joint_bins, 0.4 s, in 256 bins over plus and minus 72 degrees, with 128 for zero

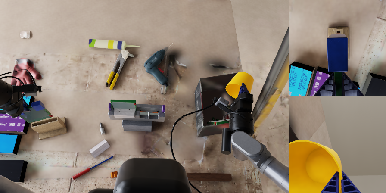R joints -24 -80 43 -114 29 51 -61, 535 -414 249, 98 -14 -16, 14 -15 98, 6. L joints -102 90 -100 -58 -56 -86 -6, 401 474 272, 6 -20 -98, -96 -29 0, 10. Camera 55 -18 1173, 41 2 -91, 2 -100 -1

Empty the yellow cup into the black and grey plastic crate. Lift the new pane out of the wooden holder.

107 118 134 137 74 108 106 0 128 128 128 128 128 128 128 0
